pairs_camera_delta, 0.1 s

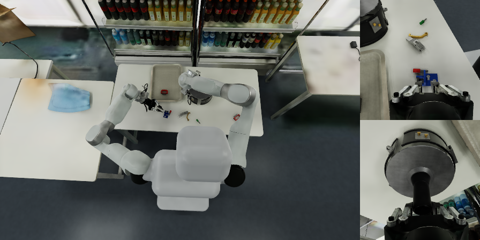R 160 -272 1270, 41 -17 90, -74 -64 22, 40. L -137 -72 1348, 63 40 67, -25 92 -31, 20. Camera 1303, -1 -32 -95

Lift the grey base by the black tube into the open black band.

R: position x=+2 y=+2 z=+8 rotation rx=+0.1 ry=+0.2 rz=-0.2 grip=-40 | L: position x=+0 y=+0 z=+0 rotation rx=+0.0 ry=-0.1 rz=+0.0 grip=-1
